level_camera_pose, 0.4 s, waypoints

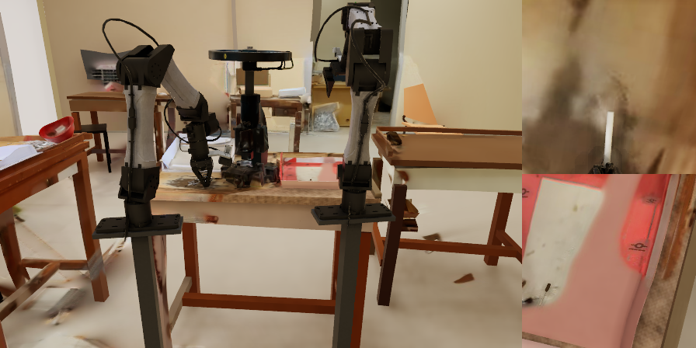R 261 118 1185, -5 90 44, 99 0 12, 94. L -179 397 1112, 13 99 0, 12 -1 -99, 3. Camera 413, 0 31 95, 100 0 0
R565530546495590544599500512094 L455599528513599500512499401003

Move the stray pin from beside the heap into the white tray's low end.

L454587528513599500512499401000
